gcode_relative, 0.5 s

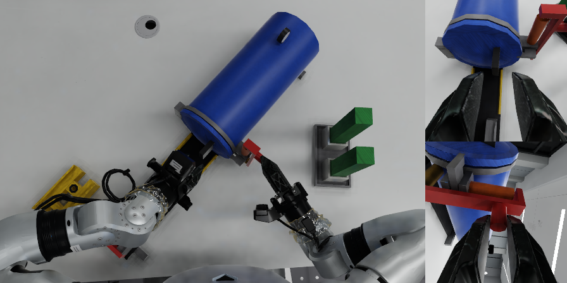R 245 -89 136, 87 50 3, -10 12 99, 15. L 243 43 164, 59 -49 -65, -64 -77 0, 27. Camera 123 12 839, 23 -1 -97, -4 -100 0

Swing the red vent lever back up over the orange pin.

T1 G91 G1 X-0.5 Y1.8 Z-0.6 A0.2 B0.2 C0.1 S33.7
T2 G91 G1 X-0.2 Y-0.3 Z0.1 A0.0 B0.0 C0.0 S28.0
